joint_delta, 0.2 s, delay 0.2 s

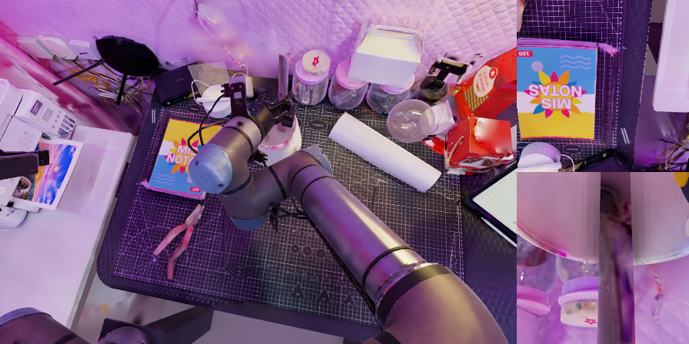R joints 126 -51 90 -179 -135 31, 665 61 211, 86 -26 -45, 29 96 -1, 46. L joints 73 -127 113 -104 -81 -14, 371 420 426, 50 2 -87, -1 100 2, 88. Camera 262 -8 820, 31 13 -94, 17 -98 -8

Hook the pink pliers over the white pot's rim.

R504491505507498504499
